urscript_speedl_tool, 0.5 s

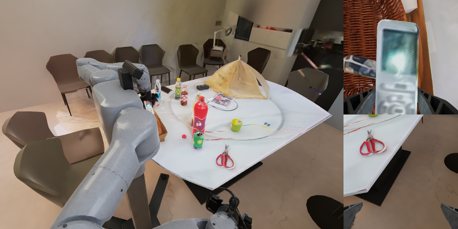R 224 626 318, 47 60 65, 80 3 -60, 82. L -148 594 935, 5 99 15, 97 -8 23, 41. Camera 795, 0 57 82, 100 0 0

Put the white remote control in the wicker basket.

speedl(in_tool([0.000, 0.000, 0.000, 0.00, 0.00, 0.00]), a=5) # right
rq_move(2) # right
speedl(in_tool([0.071, -0.079, 0.186, 0.13, -0.02, -0.28]), a=5) # left
rq_move(163) # left
